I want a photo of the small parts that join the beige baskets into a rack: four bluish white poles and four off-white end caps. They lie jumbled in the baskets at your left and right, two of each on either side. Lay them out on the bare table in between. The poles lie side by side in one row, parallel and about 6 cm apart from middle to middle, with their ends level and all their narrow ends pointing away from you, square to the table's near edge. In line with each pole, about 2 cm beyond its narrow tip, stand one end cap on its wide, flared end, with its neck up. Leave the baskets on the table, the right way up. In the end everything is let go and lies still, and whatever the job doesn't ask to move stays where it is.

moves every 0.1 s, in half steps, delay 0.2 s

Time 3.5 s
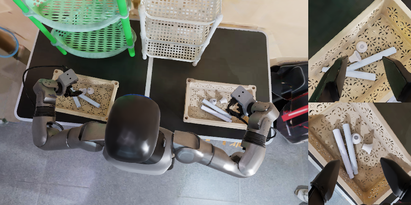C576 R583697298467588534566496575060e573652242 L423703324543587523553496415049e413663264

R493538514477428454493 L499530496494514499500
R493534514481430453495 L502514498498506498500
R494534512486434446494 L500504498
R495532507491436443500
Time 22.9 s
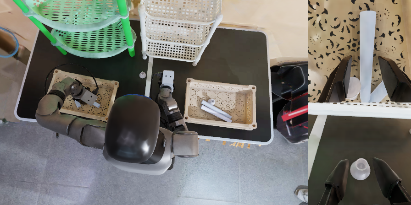C576 R522731348509547588600500490038e532696265 L428728313510598486447494416039e416658282

R484476493504496501500 L495502497500498500460
R482462486505496503500 L497502497500498500474
R481450480505496503500 L495502497500500502484
R480434482505494503500 L495502497498498502484
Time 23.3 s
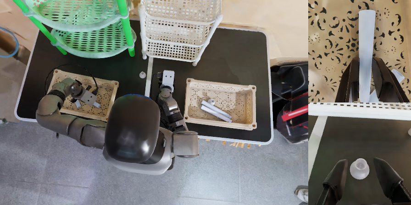C576 R522730347509547588600500490040e533696264 L428728312511598486447494415016e416658281

R480426486505494503500 L495502497498500502484
R484436491505496503500 L495494497
R487446497505496503500 L496486499
R486464501504496501500 L498468498
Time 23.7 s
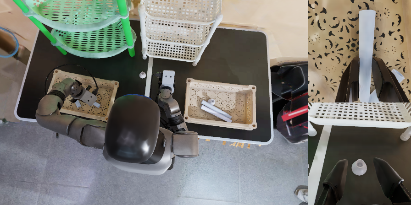C576 R521722344508547588600500491040e533696263 L428728312511599486447494415016e416658281

R486476501504494501500 L500456500
R484486500505494503500 L500462500
R486486501505496503500 L504470501
R484486502505496503500 L502474500
